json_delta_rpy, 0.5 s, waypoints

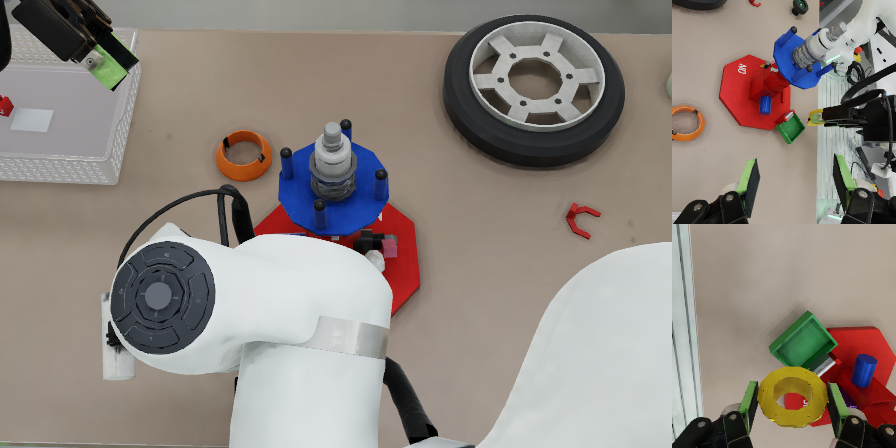R 266 81 107, 29 -5 -96, 95 12 28, 61. L 463 210 275, -42 -67 -62, -77 -11 63, 65. Camera -13 -8 861, 47 2 -88, 2 -100 -1

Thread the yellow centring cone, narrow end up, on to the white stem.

{"right": {"position": {"x": 60.4, "y": 51.4, "z": 50.0}, "rotation": {"roll": -18.1, "pitch": -13.3, "yaw": 21.6}, "grip": 0.26}, "left": {"position": {"x": -0.7, "y": 0.4, "z": -0.2}, "rotation": {"roll": 0.0, "pitch": 0.1, "yaw": 0.0}}}
